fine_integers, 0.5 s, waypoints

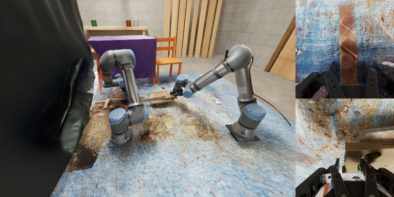R 519 -64 101, 50 -6 -86, 1 100 -7, 51. L 627 452 14, 3 -37 -93, -100 -6 0, 63. Camera -596 306 780, 84 -5 -54, -6 -100 0
51912,-6394,10129,-159,26131,-906,5130,62665,45238,1386,20809,-19618,4005,6261

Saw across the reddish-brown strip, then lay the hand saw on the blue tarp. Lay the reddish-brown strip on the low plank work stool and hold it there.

51992,-6365,10035,-52,26141,-909,20,62605,45217,1295,20810,-19620,4007,307
